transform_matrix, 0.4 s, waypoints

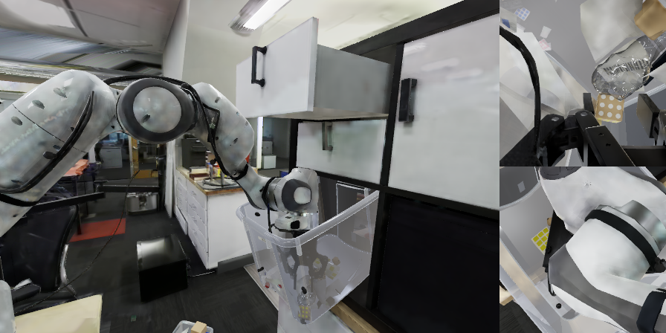R 666 -31 77, -12 -21 -97, 69 -72 7, 44. Camera 235 -459 521, 48 86 -15, 87 -49 2
matrix: 0.716 0.687 -0.123 0.666 0.659 -0.724 -0.205 -0.031 -0.230 0.066 -0.971 0.077; gripper: 0.044

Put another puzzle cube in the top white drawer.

matrix: 0.648 0.706 -0.285 0.648 0.627 -0.707 -0.327 -0.057 -0.432 0.034 -0.901 0.035; gripper: 0.043
